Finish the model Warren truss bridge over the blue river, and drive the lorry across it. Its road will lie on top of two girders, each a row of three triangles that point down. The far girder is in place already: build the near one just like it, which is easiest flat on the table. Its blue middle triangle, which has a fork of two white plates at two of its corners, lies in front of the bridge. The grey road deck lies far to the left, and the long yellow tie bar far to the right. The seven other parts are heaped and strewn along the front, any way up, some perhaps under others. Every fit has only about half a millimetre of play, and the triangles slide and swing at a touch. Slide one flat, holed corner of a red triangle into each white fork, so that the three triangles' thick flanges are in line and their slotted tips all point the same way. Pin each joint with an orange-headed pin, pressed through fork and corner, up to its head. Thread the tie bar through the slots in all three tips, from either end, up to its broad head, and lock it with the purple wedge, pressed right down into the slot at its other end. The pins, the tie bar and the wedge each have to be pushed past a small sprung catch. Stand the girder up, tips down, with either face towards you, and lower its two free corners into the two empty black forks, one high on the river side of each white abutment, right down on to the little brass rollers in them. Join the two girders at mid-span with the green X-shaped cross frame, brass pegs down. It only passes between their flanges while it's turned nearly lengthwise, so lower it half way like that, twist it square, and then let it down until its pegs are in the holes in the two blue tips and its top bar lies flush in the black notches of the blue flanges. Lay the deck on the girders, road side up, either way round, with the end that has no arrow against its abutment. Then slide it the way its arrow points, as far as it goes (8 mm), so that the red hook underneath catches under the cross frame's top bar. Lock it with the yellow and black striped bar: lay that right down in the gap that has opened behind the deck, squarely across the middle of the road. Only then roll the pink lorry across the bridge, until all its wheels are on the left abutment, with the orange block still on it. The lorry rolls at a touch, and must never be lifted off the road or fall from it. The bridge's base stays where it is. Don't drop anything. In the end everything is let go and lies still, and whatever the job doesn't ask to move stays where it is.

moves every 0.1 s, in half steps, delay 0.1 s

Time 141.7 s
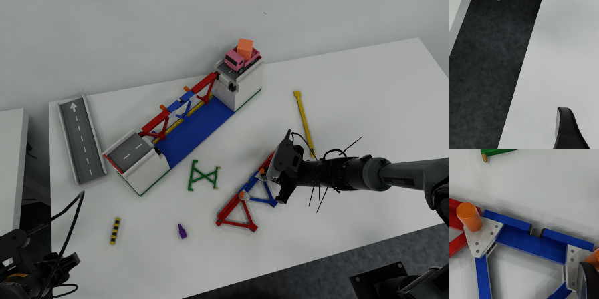C565 R525679319436572527538499593009 L416657262480591535587500550037

R500502498
R500500498498500500522 L505490528505508503500
R500496500500500500522 L513478555513516507500
R500494502500500500515 L517470574518522511500
R501494502 L521470581520522511500
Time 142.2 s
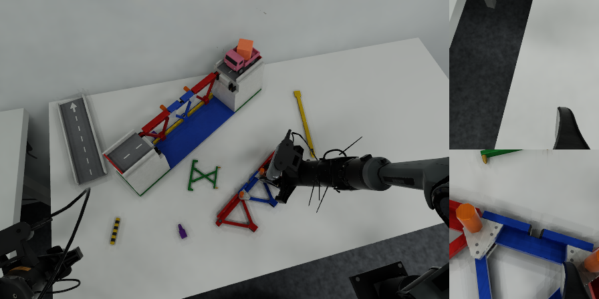C565 R525679319436572527538499592029 L417655267480590540589500545037

R501494502 L527472583520524509500
R501494502 L530474579520524509500
R501478502 L539476577518524509500
R501464504 L547478576519524507500
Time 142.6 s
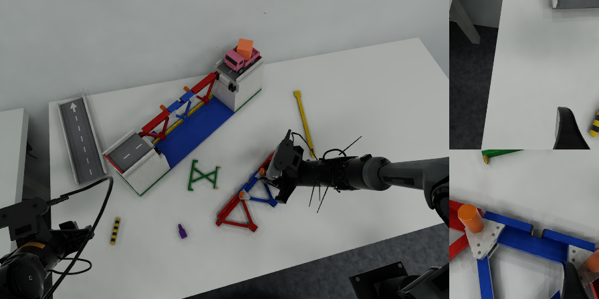C565 R524679319436572526538500593030 L422651280482584551595500532037

R502450507 L552478575519526505500
R501456511 L533484551514518503500
R500450516506504501500 L540486547514518503500
R500444518508506502500 L554486550516520502500
